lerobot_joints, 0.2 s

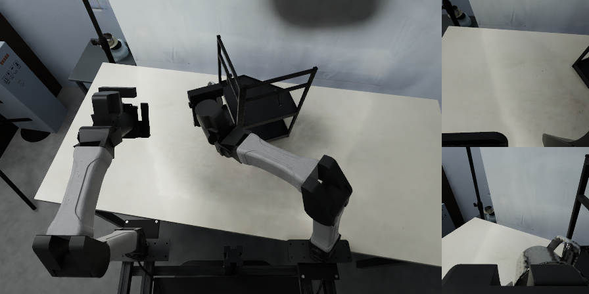R joints 51 109 87 6 28 12, 410 98 263, 90 37 -23, 36 -93 -7, 4. L joints 0 73 72 -41 0 1, 338 291 248, 73 -1 -68, -2 -100 0, 73. Camera -96 7 952, 46 2 -89, 1 -100 -2
{"right_j1.pos": 50.7, "right_j2.pos": 108.6, "right_j3.pos": 86.9, "right_j4.pos": 6.3, "right_j5.pos": 27.7, "right_j6.pos": 11.6, "right_grip.pos": 6, "left_j1.pos": -0.5, "left_j2.pos": 73.1, "left_j3.pos": 71.5, "left_j4.pos": -41.3, "left_j5.pos": 0.4, "left_j6.pos": 0.9, "left_grip.pos": 99}

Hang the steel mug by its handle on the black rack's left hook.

{"right_j1.pos": 50.6, "right_j2.pos": 108.4, "right_j3.pos": 87.0, "right_j4.pos": 6.2, "right_j5.pos": 27.6, "right_j6.pos": 11.3, "right_grip.pos": 0, "left_j1.pos": -0.5, "left_j2.pos": 73.1, "left_j3.pos": 71.5, "left_j4.pos": -41.3, "left_j5.pos": 0.4, "left_j6.pos": 0.9, "left_grip.pos": 99}
